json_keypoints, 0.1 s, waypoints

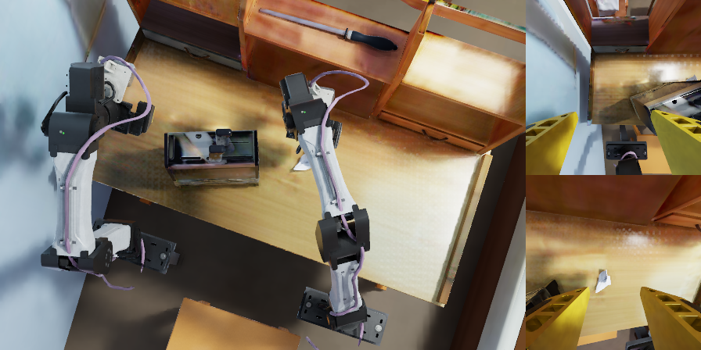R 385 -77 143, 20 -19 -96, 5 -98 20, 63. L 271 324 326, 49 1 -87, 0 -100 -1, 94. Camera 12 -63 1507, 17 5 -98, 31 -95 0
{"right": {"points": [360.6, -54.3, 258.2, 383.3, -36.4, 134.5, 387.1, -118.0, 151.5]}, "left": {"points": [211.9, 322.0, 430.5, 270.7, 266.3, 325.2, 270.6, 380.7, 326.7]}}

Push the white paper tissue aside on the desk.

{"right": {"points": [348.7, -68.4, 219.2, 365.1, -35.1, 97.6, 341.5, -115.7, 101.4]}, "left": {"points": [211.9, 322.0, 430.6, 270.8, 266.3, 325.2, 270.6, 380.7, 326.7]}}
